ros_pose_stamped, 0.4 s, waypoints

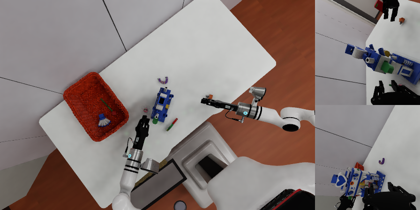R 317 -143 116, 77 55 -32, -6 -44 -90, 43. L 414 123 124, 58 -75 -33, -51 -1 -86, 26. Camera 381 80 825, 8 -6 -100, -61 -79 0
right_pose: {position: {x: 0.3165, y: -0.1428, z: 0.1165}, orientation: {x: -0.773, y: 0.247, z: -0.350, w: 0.467}}
right_gripper: {position: 0.0427}
left_pose: {position: {x: 0.4141, y: 0.1226, z: 0.1241}, orientation: {x: -0.419, y: 0.701, z: -0.573, w: 0.068}}
left_gripper: {position: 0.0263}

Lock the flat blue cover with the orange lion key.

right_pose: {position: {x: 0.2997, y: -0.1780, z: 0.0858}, orientation: {x: -0.830, y: 0.070, z: -0.422, w: 0.357}}
right_gripper: {position: 0.0418}
left_pose: {position: {x: 0.4142, y: 0.1225, z: 0.1240}, orientation: {x: -0.419, y: 0.701, z: -0.573, w: 0.068}}
left_gripper: {position: 0.0278}
